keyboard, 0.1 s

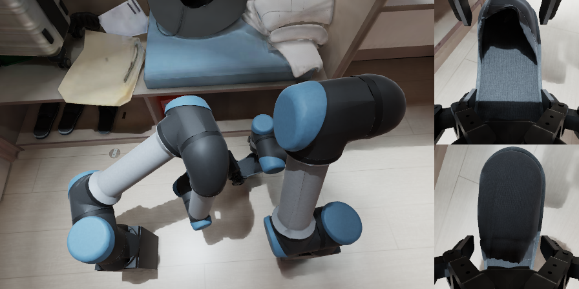R 167 997 458, 8 100 3, 44 0 -90, 85. L 92 1051 418, 63 73 29, 42 0 -91, 77. Camera 1175, -1 89 46, 100 1 0

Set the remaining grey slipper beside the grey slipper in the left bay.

R> r6 x1 L> x40
